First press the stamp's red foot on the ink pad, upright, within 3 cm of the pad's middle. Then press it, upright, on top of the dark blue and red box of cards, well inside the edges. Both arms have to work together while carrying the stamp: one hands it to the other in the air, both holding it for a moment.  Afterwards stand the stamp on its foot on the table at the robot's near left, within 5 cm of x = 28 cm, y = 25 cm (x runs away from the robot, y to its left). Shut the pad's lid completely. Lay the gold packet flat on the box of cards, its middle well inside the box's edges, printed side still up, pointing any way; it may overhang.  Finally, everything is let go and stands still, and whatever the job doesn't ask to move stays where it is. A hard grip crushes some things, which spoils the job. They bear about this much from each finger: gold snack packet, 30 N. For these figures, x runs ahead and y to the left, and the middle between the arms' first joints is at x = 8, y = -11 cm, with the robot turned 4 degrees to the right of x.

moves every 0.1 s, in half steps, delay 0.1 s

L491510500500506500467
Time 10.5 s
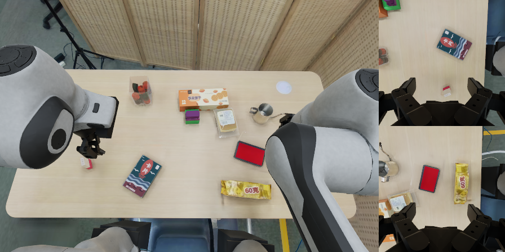C568 R563642290499600500489500401085e553558172 L439642299502600500493500400085e427559181

L481522498500514500467
L463544498500526500467
L445566496501538502482
L453560496501530502500
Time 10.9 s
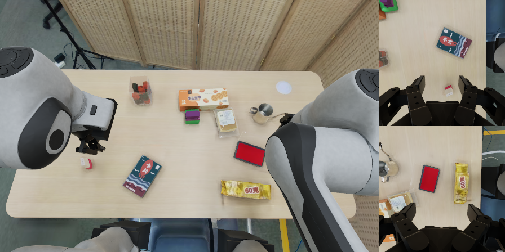C568 R563642290499600500489500401085e553558172 L436645299503600500484501401052e427559181

L451566496499532503500
L447570497499538503500
L453564501499536503500
L446572500499538503500
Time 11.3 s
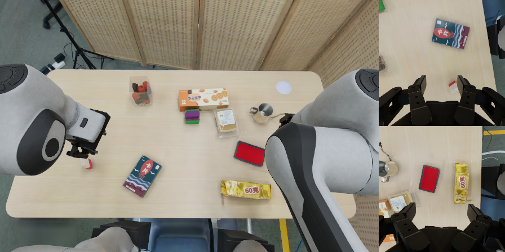C568 R563642290499600500489500401085e553558172 L429653298503600501468502405052e425558182

L442578500497542504500
L449572501497536504500
L446576500497538504500
L442580500497542504500
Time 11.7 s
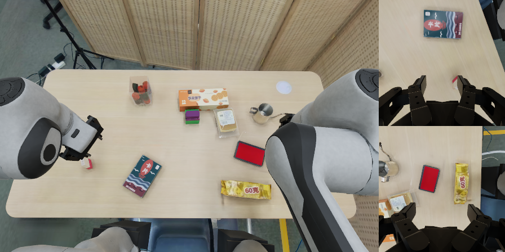C568 R563642290499600500489500401085e553558172 L422660298502600501453502412052e423557185

L446570500497538504500
L443576497497538504500
L438578497497542504500
L445570498497536504500
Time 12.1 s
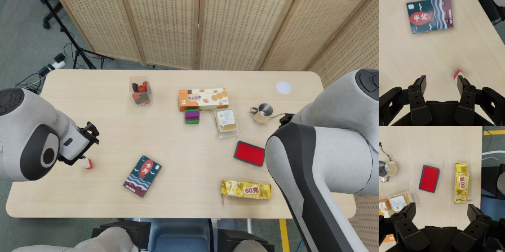C568 R563642290499600500489500401085e553558172 L415669298502600501437502423052e422555190

L442576496497538504500
L437580496497542504500
L445572496497536504500
L441578494497538504500
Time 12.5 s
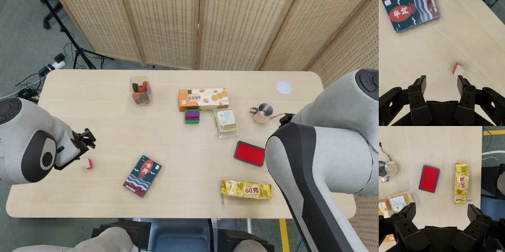C568 R563642290499600500489500401085e553558172 L406679298502600501422502438052e420553199

L439582495496540504500
L448572495496536504500
L455576496496532504500
L463572498496528504500
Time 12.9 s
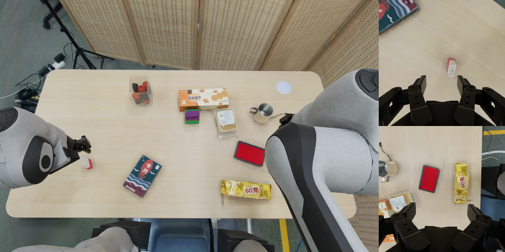C568 R563642290499600500489500401085e553558172 L399687297502600501413502450052e419551208

L471568501497524504500
L479564502496518504500
L487556502497512504500
L493550504496508502500
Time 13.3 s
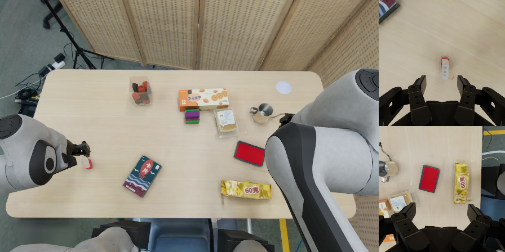C568 R563642290499600500489500401085e553558172 L395696297501600501408501460052e419551219

L495542503496506502500
L495538503
L493534504
L493532504
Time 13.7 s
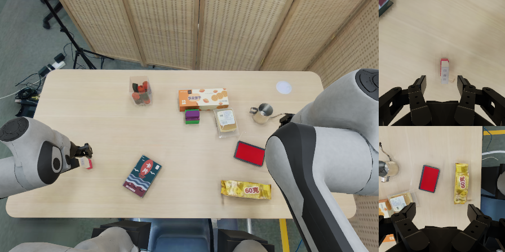C568 R563642290499600500489500401085e553558172 L395700297501600501408501462052e419551225

L492532502
L492528502
L492524502
L492518502
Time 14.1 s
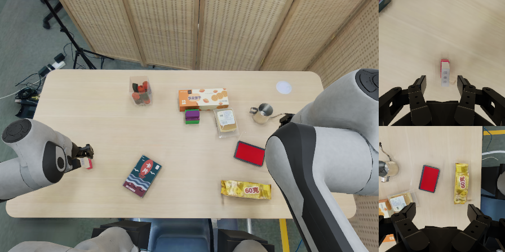C568 R563642290499600500489500401085e553558172 L395703297501600501407501462052e420551229

L493514504
L493512504
L495512503
L494512501
L494512501
L494512501
L494512501
L496512500
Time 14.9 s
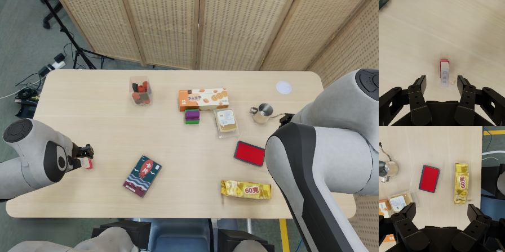C568 R563642290499600500489500401085e553558172 L395703297501600501407501462052e420552231

L496512500
L496510502
L496506502
L496504502
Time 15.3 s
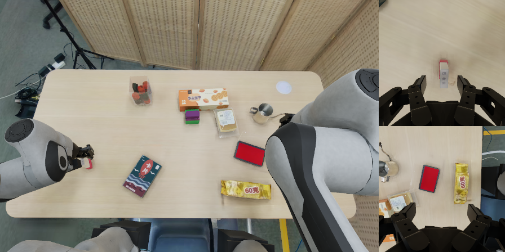C568 R563642290499600500489500401085e553558172 L394704297500600500407500463052e421552232

L498504501
hold
hold
hold
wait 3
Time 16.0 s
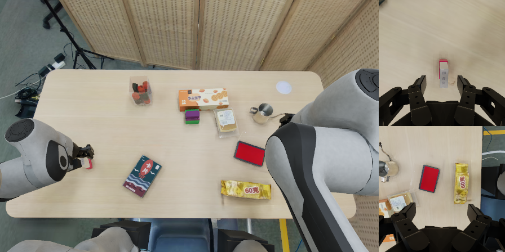C568 R563642290499600500489500401085e553558172 L394704297500600500407500463052e421552233

hold
hold
hold
hold
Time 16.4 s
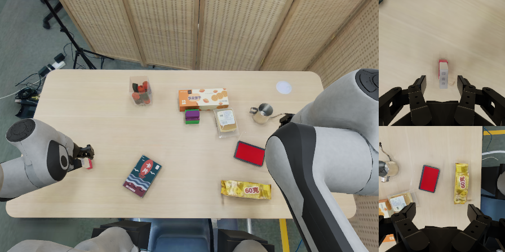C568 R563642290499600500489500401085e553558172 L394705297500600500407500463052e421552234

hold
L497498499
L495498498
R492504502499500503480 L495498498500500500460
R484508504501500506480 L496498497500500500460
R469516509500498513482 L499484498500500500460
R453526513501498520500 L502468499500500500463
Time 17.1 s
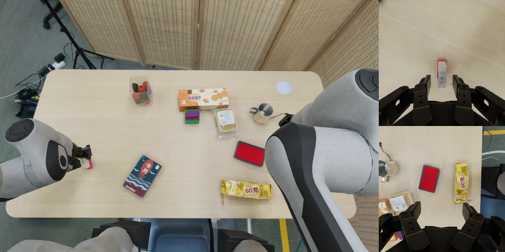C568 R562642291499600501489500401065e554558172 L393705297500600500407499463023e421552233

R441536516501496524500 L515440499500500500477
R436544516500494527500 L530416498501496497487
R449542514498496523500 L532416497503496496487
R455540513497496521500 L548408498504496496487
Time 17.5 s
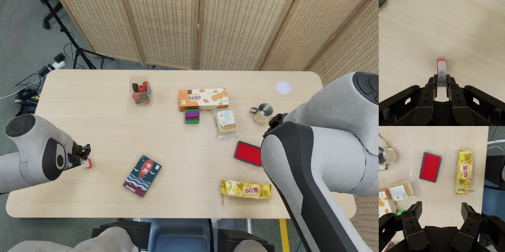C568 R554645292488599502491501400065e556557174 L396699298499600498407498465014e420551227

R456536515497496521500 L557410494504496498490
R453536514498496523500 L567412491
R452536515498496523500 L578418490503490501490
R449538514498496523500 L581426488504486503490
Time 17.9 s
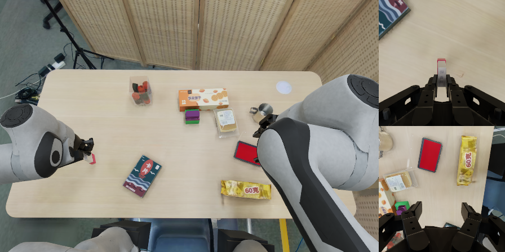C568 R549648294481598502492500400065e558556177 L403690300501600499407500464014e419551215

R452538515499496521500 L578436486502484504490
R449540514500496522500 L582448486502476504490
R447542515498496523500 L589456487501468502490
R453538513499496521500 L580466487501468502490
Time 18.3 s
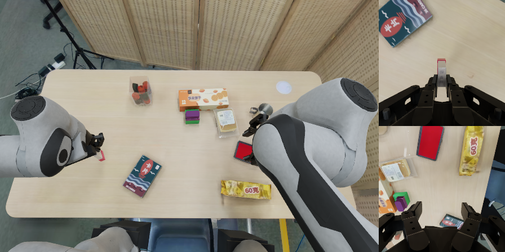C568 R541652296470595502493500400065e560554181 L417682302500600500410500456014e420551206

R453540514500496522500 L583472487501464502490
R450540516500496522500 L586476488501458502490
R455536513499496521500 L573478486500460500490
R455538513499496521500 L576478487501458502490
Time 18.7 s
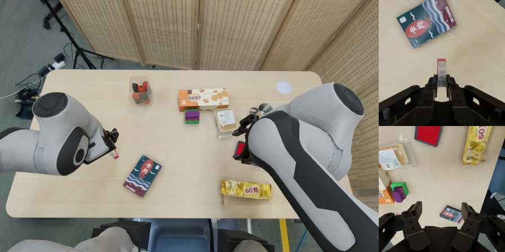C568 R535655297462592502495500400065e561553185 L428681303501600500418500443014e421551205

R452540515498496523500 L577478488499456503490
R457538513499496521500 L566478489499460503490
R455540513498496519500 L572478493499458503490
R452540515499496521500 L577478497499456503490
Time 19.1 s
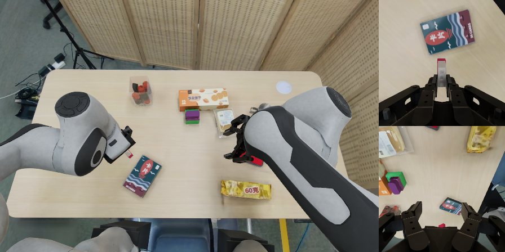C568 R528659299452588501497499400065e563552191 L441680302501600500429501429014e423551206

R456536515500498518500 L566480498499460503490
R457538517500498518500 L570482501497458504490
R453540519499498521500 L573484504496454504490
R460536518500496518500 L564488504496460504490
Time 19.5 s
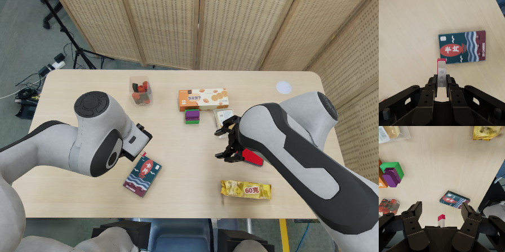C568 R521662300443582501498499400065e563551197 L454677303503600502447503416014e425551206

R458538519500496518500 L571490507496458506490
R453538523500496518500 L575490507496456506490
R458532523500498518500 L566490507496460504490
R457536526500498518500 L571490507496458504490
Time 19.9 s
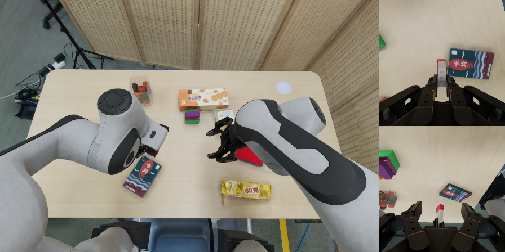C568 R515666301436577500500500400065e562550203 L465676304502600502461502408014e428550209

R453538528498498519500 L575490507496454504490
R459534525499496516500 L564490508496458504490
R453540523500496518500 L571488507496458504490
R446540522498496519500 L573488508496456504490
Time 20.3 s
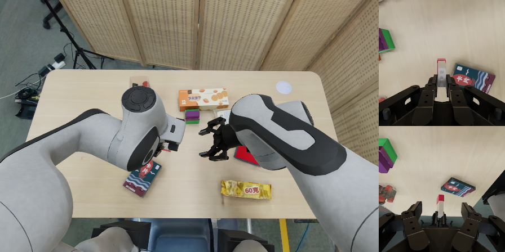C568 R509669303430572500500500400065e560550211 L477676305502600501479502402014e432550214

R457534517499496516500 L555488506496464504490
R456540515497496513500 L545490504496470506490
R456540515498498510500 L531490504498474505490
R458536514498498510500 L520490504498478505490
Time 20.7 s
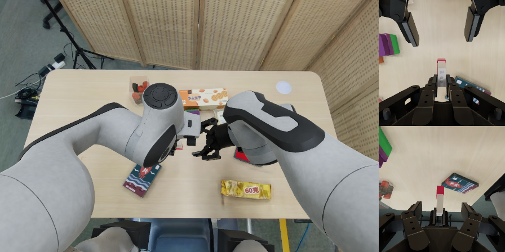C568 R502674305425567499501500400065e556551219 L488675306502600501495501400014e435550218

R459536512499498507500 L508490503498484505490
R462534510 L498490501498488505490
R466530508 L494490501498490505490
R470528506 L491490500498490505490
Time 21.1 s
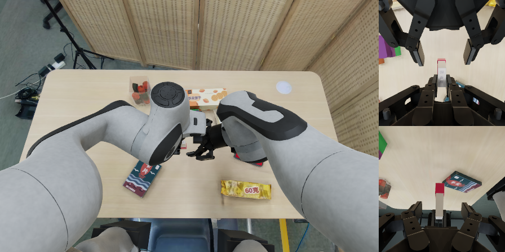C568 R498677305424565499502500400065e553552223 L490675306502600500498500400014e436550220

R474526506 L491490500498492505490
R477526507 L490490498498492505490
R478526509 L490490498498492505490
R478528509 L491490500498492505490
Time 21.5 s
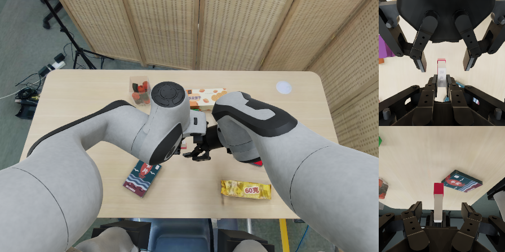C568 R495678305423564498502499400065e552552226 L490675306502600500499500400014e436550220

R482526509 L491490500500492504490
R487524509 L491490500500492504490
R491520509 L491490500500492504490
R492516511 L491490500500492504490
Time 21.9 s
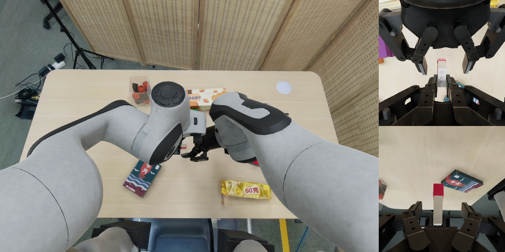C568 R493680305423564498502499400065e550553227 L490675306502600500499500400014e436550220

R493514508 L491490500500492504490
R495512507 L491490500500494504490
R494510505 L491492500
R496510504 L489492501
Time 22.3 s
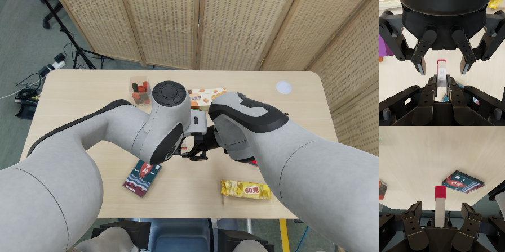C568 R493681305423564498502499400065e550553228 L490674306501600499502499400014e436550220

R496510504 L487494502
R496510504 L487496502
R496510504 L489496501
R496510504 L489496501
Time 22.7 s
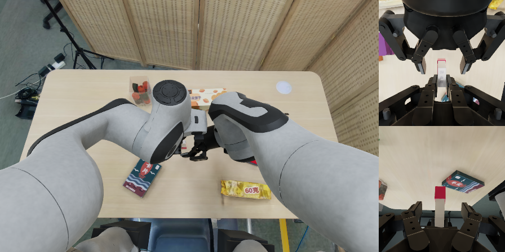C568 R493681305423564498502500400065e550553228 L490674306501600499503499400014e436550220

R496508504 L489496501
R497506504 L489496501
R499504503 L489496501
L489496501
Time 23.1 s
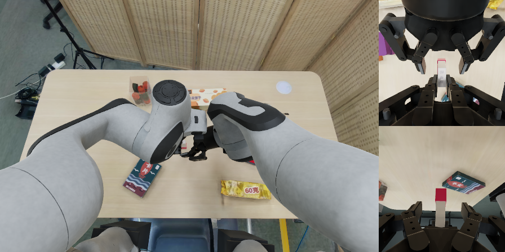C568 R493682306423564498502500400065e549553229 L490674306501600499503499400014e436550220

L491496500
L493496499
L496496497
L498496496
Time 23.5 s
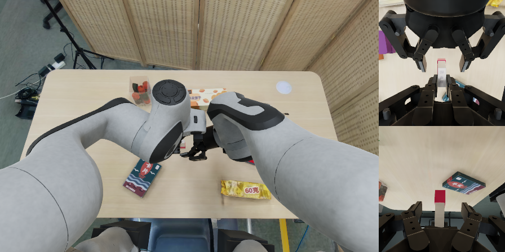C568 R493682306423564498502500400065e549553230 L489674306500600500502500400014e436550220

L498496496
hold
hold
hold
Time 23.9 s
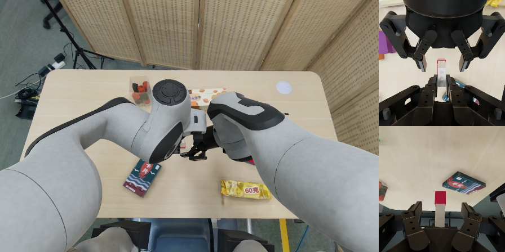C568 R493682306423564498502500400065e549553230 L489674306500600500502500400014e436550219

hold
hold
hold
hold
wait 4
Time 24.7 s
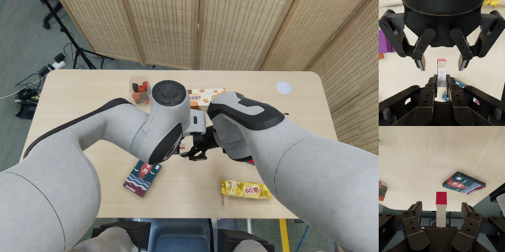C568 R493682306423564498502500400065e549553230 L489674306500600500502500400014e436550219

hold
R500498500500500500460
R500498500500500500460
R500498500500500500460
R499498498500500500460
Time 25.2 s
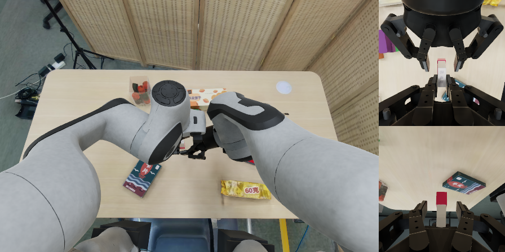C568 R493682306423564498502500400035e549553230 L489674306500600500502500400014e436550218

R499498498500500500466
R499498498500500500478
R499498498500500500483
R499498498500500500483
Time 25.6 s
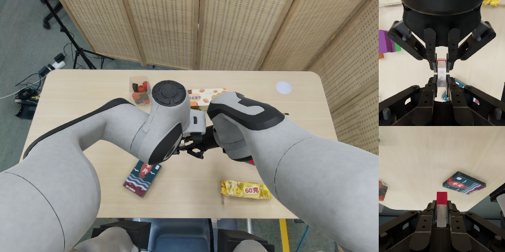C568 R493682306423564498502500400017e549553230 L489674306500600500502500400014e436550218

R499498498500500500483
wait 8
L501502502500500500531
L501502502500500500531
L501502502500500500531
L501502502500500500523
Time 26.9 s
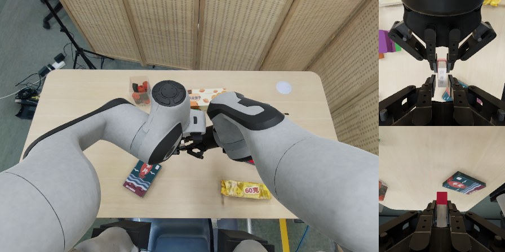C568 R492682306423564498502500400017e549553230 L489674306500600500502500400028e436550218

L501502502500500500512
hold
hold
hold
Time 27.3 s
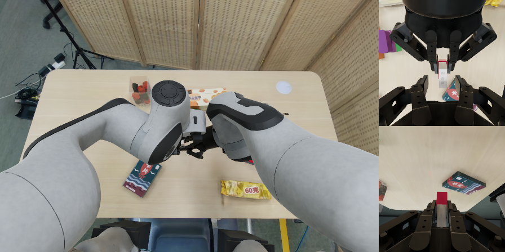C568 R492682306423564498503500400017e549553230 L489673306500600500503500400045e436550218

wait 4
L491486500
L484472499
R520500499 L459454498
R535500498 L435436495
R537500497 L436438492
R555502495500502500490 L420444487498502501500
R569502490500502500490 L410456480
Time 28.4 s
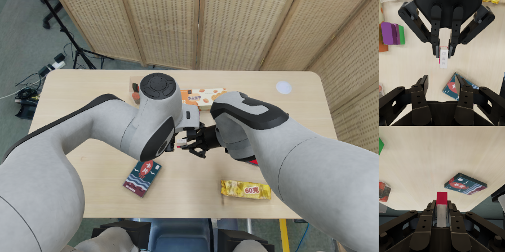C568 R496682307423564501499500400017e550553229 L482667307500600501505501400045e433550213

R580502489500502500490 L403466475498502501500
R589502487500508500490 L394474472
R591502486501512502490 L391478470
R593502485501514502490 L390480468499502498500
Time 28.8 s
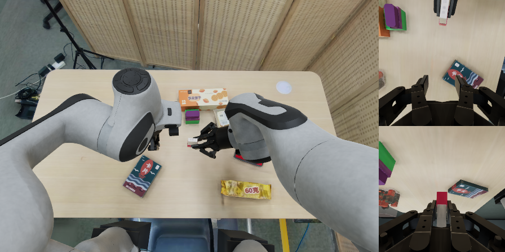C568 R508683308424565507491499400017e553553228 L468664306499600501507501400045e429551205

R568500484501508502490 L419484471
R567500487501512502490 L420484470
R570502487503516501490 L418484470497504499500
R580506489502522499490 L406484469
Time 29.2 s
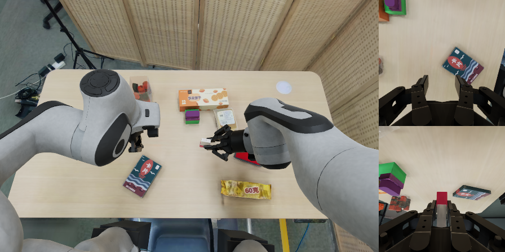C568 R517684308425564513482499402017e556552225 L458663305500600501509501400045e427552199

R564504490502518499490 L424484473
R566502494504520500490 L421484472499504498500
R570502496505524502490 L419484471
R580504498504528500490 L409484470499502498500
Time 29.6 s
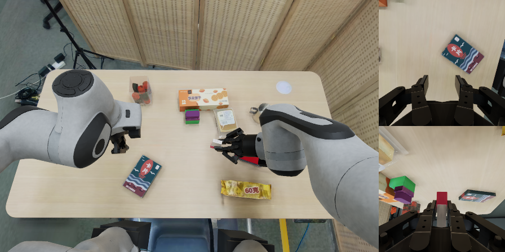C568 R528685307427565521471498404017e559551223 L446662304499600500510500400045e426553195

R564504497504520500490 L428486471
R565504496504520500490 L425484470
R569504499504524500490 L422484470
R580506500504528500490 L411484469499504498500
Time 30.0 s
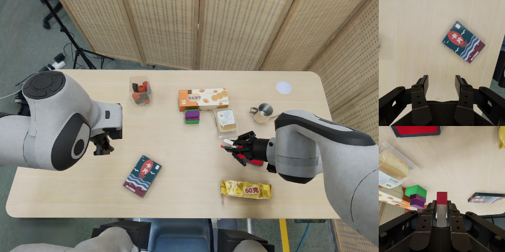C568 R538686307430565530458498409017e561551221 L434661302499600501511501401045e425555190

R564502497504520500490 L430486472
R566506498504518500490 L429486470
R571510498506518499490 L426486468498504496500
R580516500506518499490 L414486467
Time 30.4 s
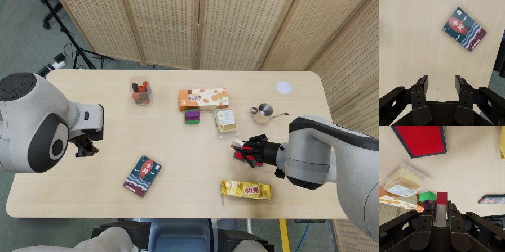C568 R549687307435565540446498416017e563551220 L421660301499600501513501401045e426556187

R564516499505514497490 L432488471498504496500
R563528500504508498490 L430486472498502496500
R561542501502504499490 L427482474
R566556503502504499490 L415480473
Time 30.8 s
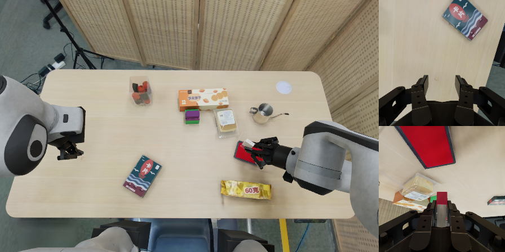C568 R558688306439564546440500420017e564551220 L410659298499600501515501401045e426556186

R555554504 L433480478
R551564508 L430480477498504496500
R544572512 L426482477
R540580513 L414482476496502497500
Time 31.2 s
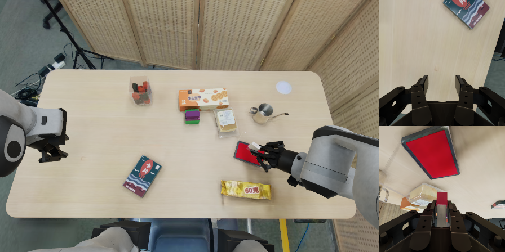C568 R563693305440564548437500422017e564553226 L400658297499600501516501401045e427557185

R533570513499494498490 L432486480
R528570511497494499490 L430488481496502497500
R521566512 L431490483495504498500
R517562512 L430492486495504498500
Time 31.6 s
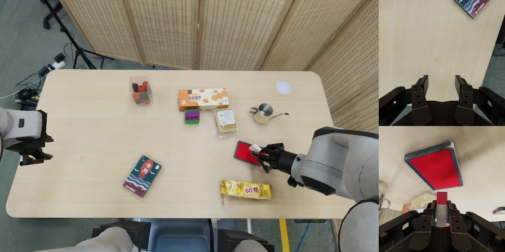C568 R566700305440564548437499422017e564556236 L389656295499600503518503402045e427557185

R514554511 L440496487492504497500
R512552510 L445498489492506497500
R511548508 L454498489492506497500
R509544509 L459498489492506497500
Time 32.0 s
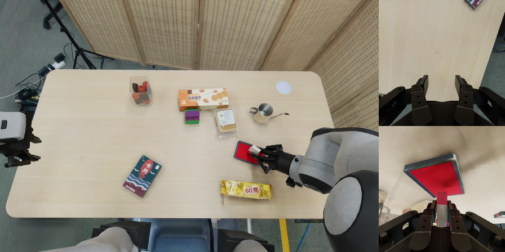C568 R567705305440565547437499422017e564558242 L381655294499600503518503402045e427556186

R508542507 L463498489492506497500
R507540505 L473498491492506497500
R506542504 L482500491494506496500
R506542504 L488500490494506496500
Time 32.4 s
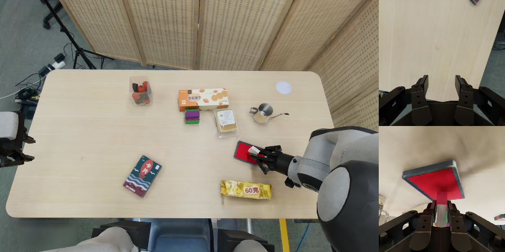C568 R567707305440565547437499422017e563560246 L377655293499600503519503402045e426556188

R507538505 L491500491494506496500
R508536503 L491500491494506496500
R508536503 L491500491494506496500
R507532505 L491500491494506496500
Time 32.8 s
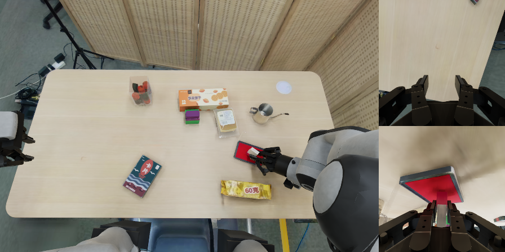C568 R567709304440565547437499422017e563561248 L377655293499600502519503402045e426555188

R507530505 L491500491494506496500
R506526508 L491500491494506496500
R506524508 L492500493495504498500
R506524508 L496500497
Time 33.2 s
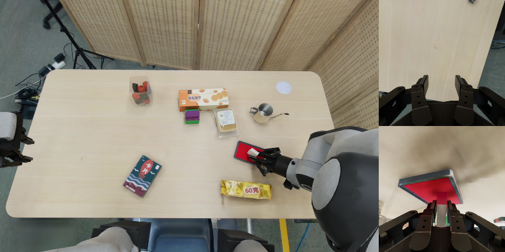C568 R567710304440565547437499422017e564562248 L376655292499600500517501401045e426555189

R506524508
R506524508
R508524507
R507524505 L504498500
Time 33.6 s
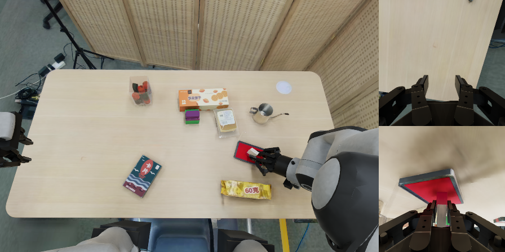C568 R567710305440564547438499422017e564562249 L375655292499600500517500401045e426555190

R507524501 L504498500
R505524497 L503498501
R506524495 L503498501
R505524493 L503498501
